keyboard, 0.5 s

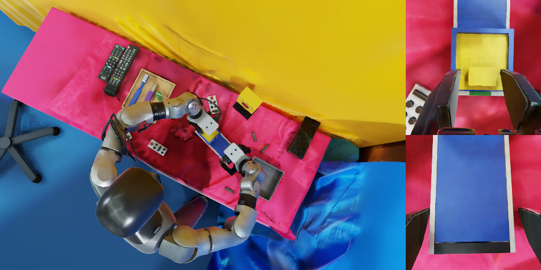R 103 1110 80, -42 80 44, 73 2 68, 82. L 12 1067 173, 34 87 -36, -73 0 -69, 38. Camera 1131, 0 99 14, 100 0 0

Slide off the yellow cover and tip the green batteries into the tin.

L> a1 w1 x1
